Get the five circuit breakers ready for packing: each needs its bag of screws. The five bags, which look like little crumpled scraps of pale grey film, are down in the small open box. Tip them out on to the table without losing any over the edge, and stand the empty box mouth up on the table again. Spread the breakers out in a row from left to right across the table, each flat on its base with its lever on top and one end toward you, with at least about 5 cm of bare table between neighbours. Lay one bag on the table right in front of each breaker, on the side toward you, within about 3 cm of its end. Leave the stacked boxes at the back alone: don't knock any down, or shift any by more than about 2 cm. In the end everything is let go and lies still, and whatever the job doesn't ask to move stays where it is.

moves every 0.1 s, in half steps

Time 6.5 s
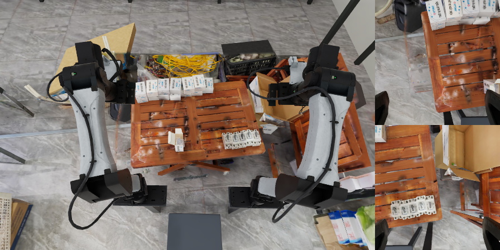C562 R580649350499588547600502498098 L445651351502591542600499499098

R475512490506500499482
R450526481512500501482
R432526472518502500491
R432518467522508500500
R435520468522512500500
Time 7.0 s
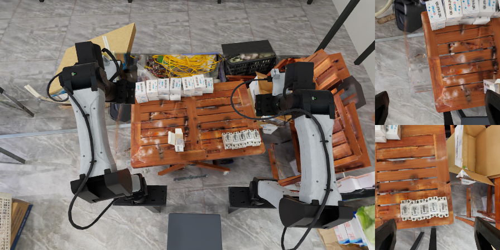C562 R567656346496584553600502505081 L445651351502591542600499499098

R440526470519514502500
R445528472519516502500
R446526473521518503500
R449524474523520502500
R451522478524522503500
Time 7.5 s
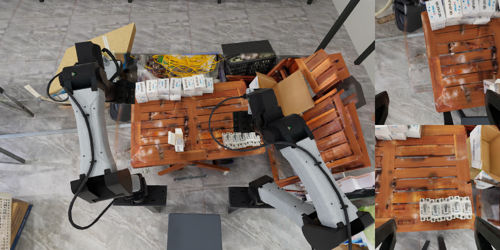C562 R550665339494579561600501509081 L445651351502591542600499499098

R453522481526524503500
R453520483527524504500
R454518485530524505500
R453516488530524507500
R452516489530524507500
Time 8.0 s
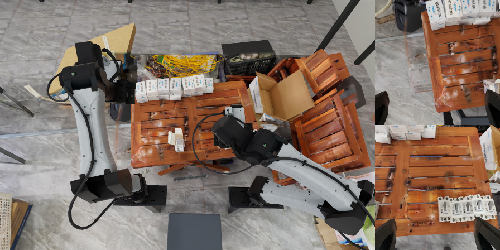C562 R536673332495572570600498509081 L445651351502591542600499499098

R447516489531524509500
R445516490532522511500
R443514489533520512500
R440514488533518512500
R437514487533516512500
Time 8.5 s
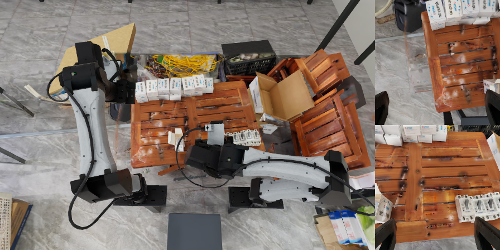C562 R522681327499562579600495505081 L445651351502591542600499499098

R436514488531514513500
R433512487532512515500
R427508485531510518500
R419504483532508520500
R413500483532508524500
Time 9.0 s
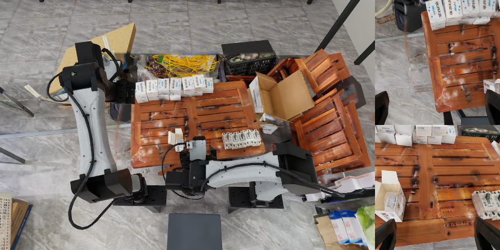C562 R509691322503551586600491502081 L445651351502591542600499499098

R411504484532506524500
R419504485530506523500
R432518494529504521500
R443530502529502521500
R454530506527500518500
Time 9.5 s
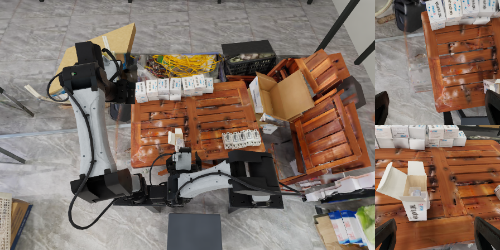C562 R498699320503540592600495499081 L445651351502591542600499499098

R467526510524500512500
R476520510520498512500
R483516511519498511500
R495514512516498505500
R499512512515498499500
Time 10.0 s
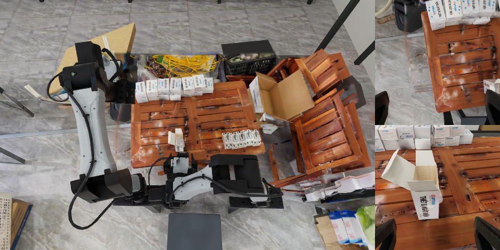C562 R494707322500533594600502499081 L445651351502591542600499499098

R498508510513498498500
R498506510513498498500
R498506510513500498500
R501508511513500498500
R499508512513500498500
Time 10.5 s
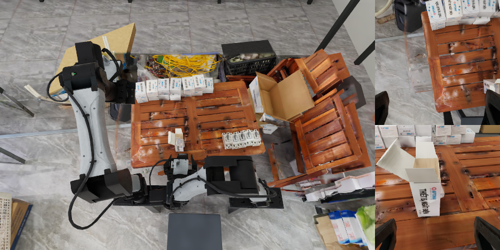C562 R493711322499531595600502500081 L445651351502591542600499499098

R499500512511500499500
R501494511511500499500
R501492511511500499500
R503490510511500499500
R500490509509502500500
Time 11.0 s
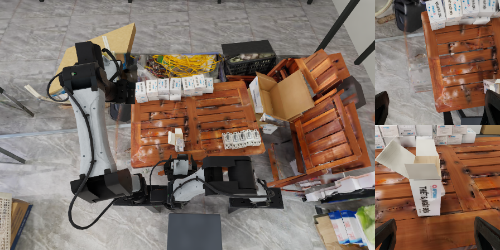C562 R493712322499530595600502501081 L445651351502591542600499499098

R500490509509502500500
R498490510507502501500
R497490508508502503500
R497488508508502503500
R497488508508502503500
R497488508508502503500
R497488508508502503500
R497490508508502503500
R495490507508500503500
R495490507506500504500
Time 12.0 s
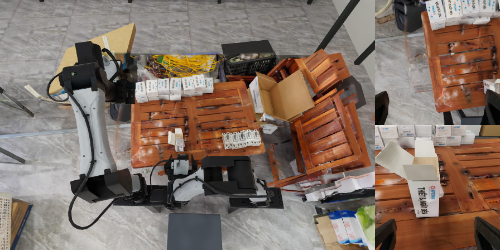C562 R494712322499529596600501501081 L445651351502591542600499499098

R496490506505500502500
R498492505
R498492505
R498492505
R498492505
R498492505
R498492505
R498492505
R497494504
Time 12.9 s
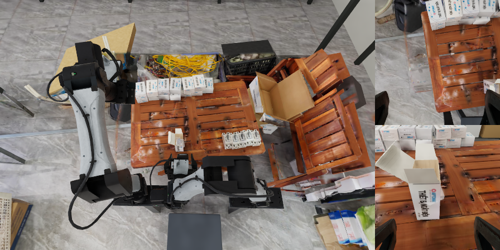C562 R494711323499527596600501501081 L445651351502591542600499499098

R499496503
hold
hold
R493500526
R492500524
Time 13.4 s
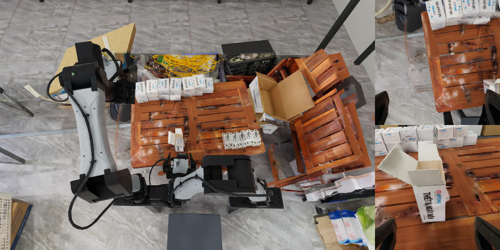C562 R492712325499527596600506500081 L445651351502591542600499499098

R503496519501500488500
R504492503502498490500
R500492500
R500492500
R499492498
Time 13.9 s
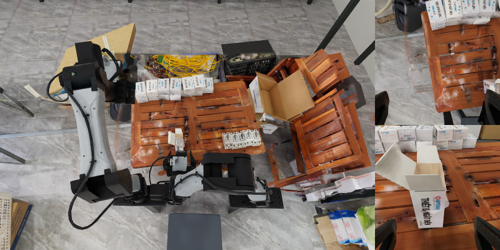C562 R493712327500526596600501500081 L445651351502591542600499499098

R499492498
R499492498
R499494498
R497494499
R497494499
R499494498
R499494498
R499494498
R499494498
R497494499
R497494499
R499494498
R499494498
R497494499
R497494499
R497494499
R497494499
R497494499
R497494499
R495496516499494503495
R490500534499488503495
R501504547499486485494
R511514548498484465494
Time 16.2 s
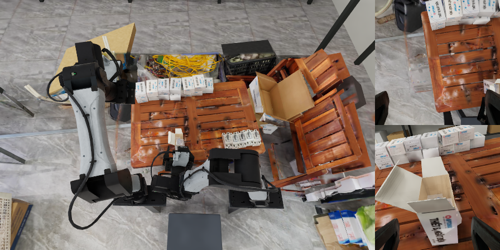C562 R490710332494523597599517503074 L445651351502591542600499499098

R508524543496484462494
R504528538494484465494
R501528524494486470494
R500530509492488475494
R499484498483492488494
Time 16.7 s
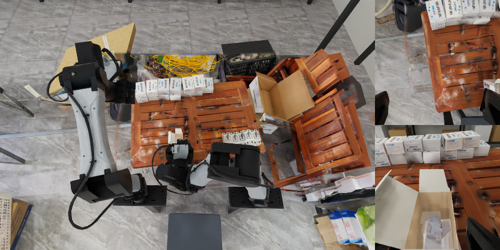C562 R492711338493525597600502507063 L445651351502591542600499499098

R499436498474496502494
R479398506469504531494
R455386514468508557494
R451436523464510557494
R453480526459510552494
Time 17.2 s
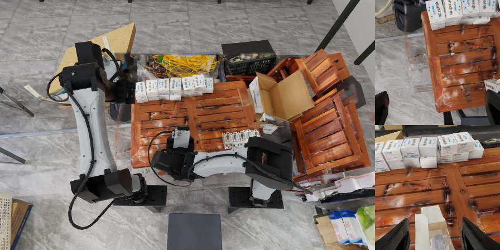C562 R492695340494541591599510502053 L445651351502591542600499499098

R450506530455510548494
R447516529452508547494
R446522530451508545494
R445532528449508541494
R444536526448506540494
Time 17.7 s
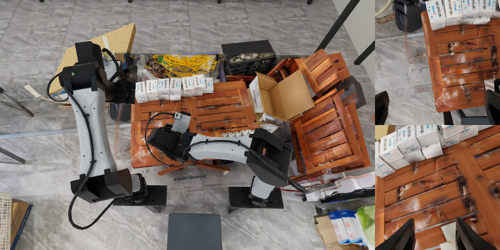C562 R486694348490560579594533487042 L445651351502591542600499499098

R443532524449506541494
R445530524449506541494
R443530524449506541494
R443530524448506540494
R444530522448506540494
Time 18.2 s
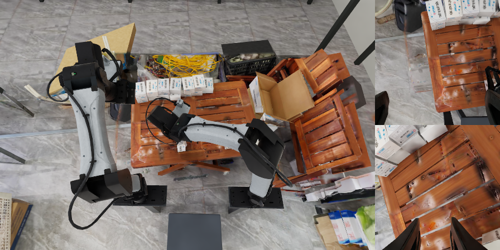C562 R480696356480576562583547469032 L445651351502591542600499499098

R443528520448506540494
R443526520448506540494
R441524521447506541494
R442522523447506541494
R443522520447506542494
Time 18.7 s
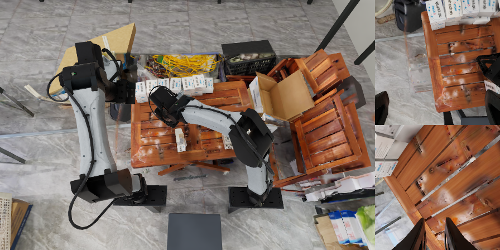C562 R473699364467584542568552449021 L445651351502591542600499499098

R443522520447506542494
R444522517447506541494
R445520519447506541494
R451516514447506542494
R456512511448504544495
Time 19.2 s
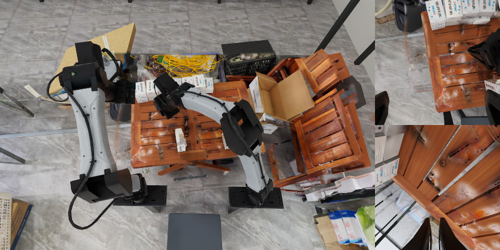C562 R467701371450584523552549430010 L445651351502591542600499499098

R466504504451502545495
R469498500452498547495
R479492495454496550495
R489490492454494550500
R511496486455492548500
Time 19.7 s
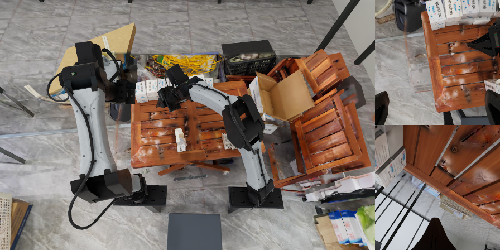C562 R467698375430571508536545418000 L445651351502591542600499499098

R531504477454492546500
R549498477455490545507
R562484480458490546500
R568466484465490547500
R570456487470490547500
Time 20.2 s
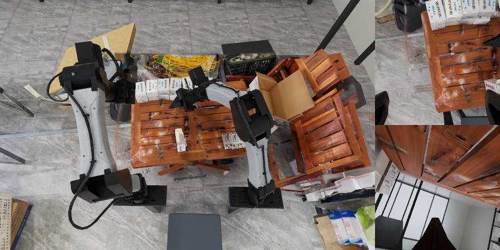C562 R481702376417555495525530408000 L445651351502591542600499499098

R546452484480488539500
R546450484482486540500
R548454480484486539500
R546458485486488539500
R544452489489490535500
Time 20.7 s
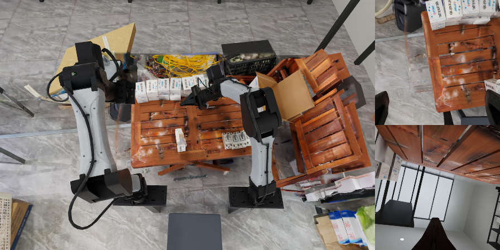C562 R493697377409540489521523405000 L445651351502591542600499499098

R537448488488490533500
R521434492495490530500
R504418504505492527500
R495430507509494522500
R493444504507494519500
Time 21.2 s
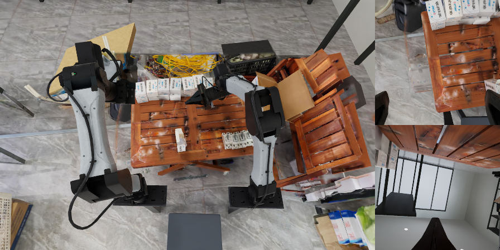C562 R498692376407534485522518404000 L445651351502591542600499499098

R494452501505496518500
R495454503506496517500
R495456503505496518500
R495456503506496517500
R495456503506496517500
R495458503505496515500
R495458503505496515500
R495458503505496515500
R495456503505496515500
R495456503505496515500
R496456504506496517500
R494456505506496517500
R495456503505496515500
R495458503504496516500
R496456504505496515500
R494456505506496517500
R494458505506496517500
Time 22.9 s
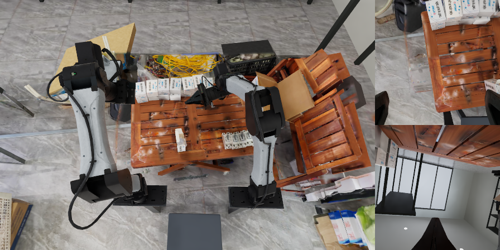C562 R498692375407533485522518404000 L445651351502591542600499499098

R495458503504496516500
R495458503504496516500
R495458503504496516500
R495458503505496515500
R496458504505496515500
R496458504505496515500
R495452494519494506540
R496448484532494497540
R495444478543492487540
R497452468545490482540
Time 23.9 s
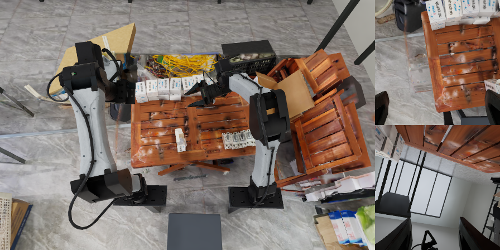C562 R499685375409540490524532408059 L445651351502591542600499499098

R494470462543490478530
R493482459541488475511
R494486458540490473500
R496482462542490472500
R496482462544490471500
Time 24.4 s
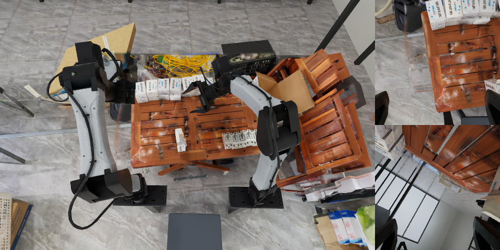C562 R499681367419559500536549421079 L445651351502591542600499499098

R498482465544490471500
R497486463543490469500
R498490465543490469500
R496494462543492469500
R497498459543492469500
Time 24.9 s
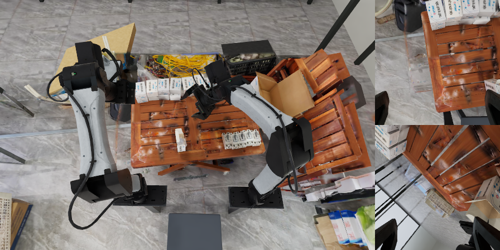C562 R499677359433572515551560439079 L445651351502591542600499499098

R495502455543492469500
R497504454543492469500
R496508453543494469500
R496510453542494468500
R498512452544496467500
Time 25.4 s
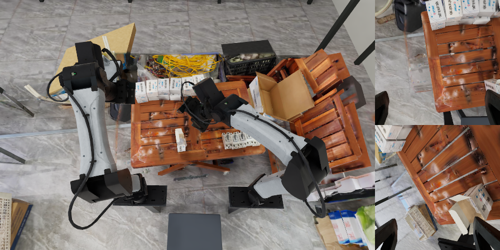C562 R497678348446578533567563460079 L445651351502591542600499499098

R499510453545496468500
R500510455545498468500
R501508457545498468500
R502508459545500466500
R503508458546500468500
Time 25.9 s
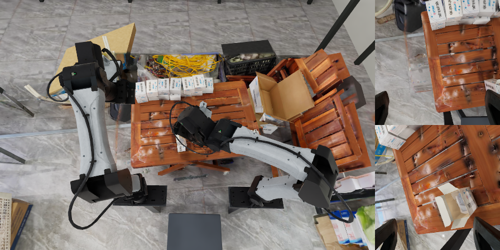C562 R496680335460576552581556481079 L445651351502591542600499499098

R502506459546500468500
R504504460547502469500
R502502461547504469500
R504506460547504469500
R505520466547504469500
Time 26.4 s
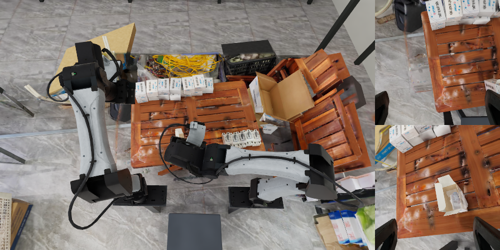C562 R494680324470563571591542501079 L445651351502591542600499499098

R506536472546504468500
R507552483546504468500
R504560489547504469500
R504570500545502470500
R504570507540500473500
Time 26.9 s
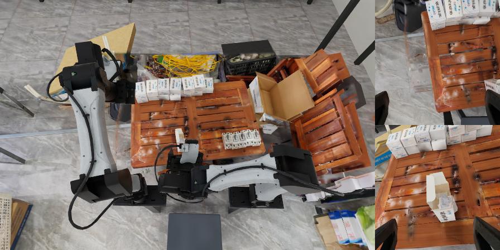C562 R494692321480545587597523510079 L445651351502591542600499499098

R506564508534500474500
R507554505528498472500
R505548502523496475500
R505540502518496478500
R504536500514496479500
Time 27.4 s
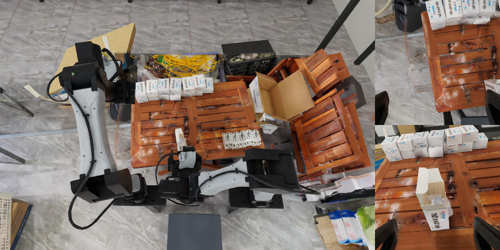C562 R495700324484532593598513512079 L445651351502591542600499499098

R504534498512496480500
R504534498511496481500
R504534496509496482500
R504532496507496483500
R503532496508496485500
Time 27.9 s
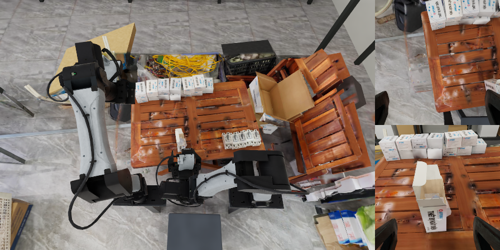C562 R495704325485527595599508513079 L445651351502591542600499499098

R502526495504496487500
R504522494504496485500
R504518494502496490500
R503520492502496490500
R501520493500498491500
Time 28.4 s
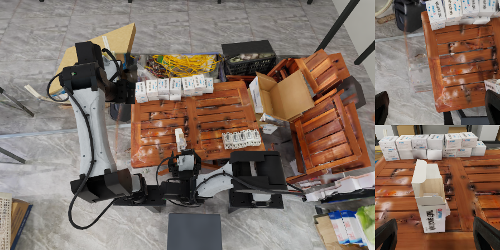C562 R495705325485526596599505514079 L445651351502591542600499499098

R501518493500498491500
R498516492499496494500
R496514493
R496516493
R499516494499498494500
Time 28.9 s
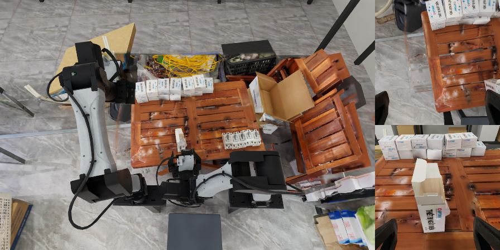C562 R495705325486526596599504514079 L445651351502591542600499499098

R501516493499498494500
R498516492499498494500
R498516492
R496514493
R496514493
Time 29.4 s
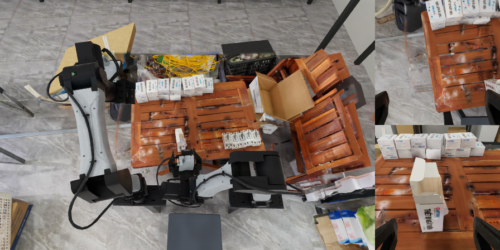C562 R496705325486526596599503514079 L445651351502591542600499499098

R496514493
R496514493
R496514493
R496514493
R496514493
R496514493
R495512494
R496508497
R496502497
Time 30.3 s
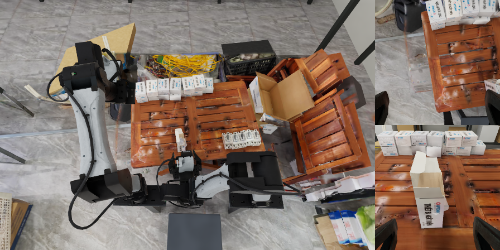C562 R496707324486526595599501514079 L445651351502591542600499499098

R496500497
R496500497
R495500498
R496500500
R488514522
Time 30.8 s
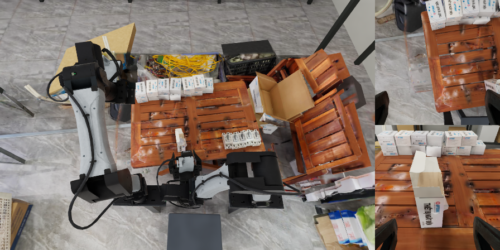C562 R495707324485526595599504515079 L445651351502591542600499499098

R482528545
R491538558500498487500
R505546563497496472500
R501540555497494472500
R499536552496492475500
